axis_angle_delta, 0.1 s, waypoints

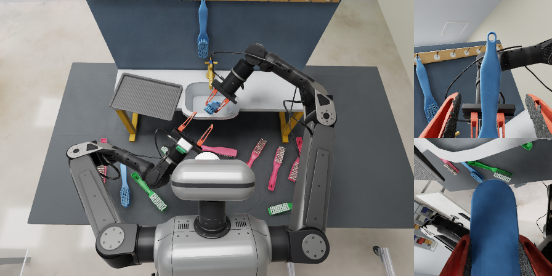R 453 -12 394, -40 58 -72, -54 -78 -33, 36. L 346 24 484, 61 -63 48, -54 -78 -32, 56. Camera -17 24 1172, 41 -2 -91, -2 -100 1

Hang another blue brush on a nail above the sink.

right position: 0.0 0.0 0.1; rotation: -0.04 0.51 -0.86 0.2; gripper: 0.0
left position: 2.0 -1.9 1.4; rotation: -0.35 -0.93 -0.09 0.3; gripper: 5.6
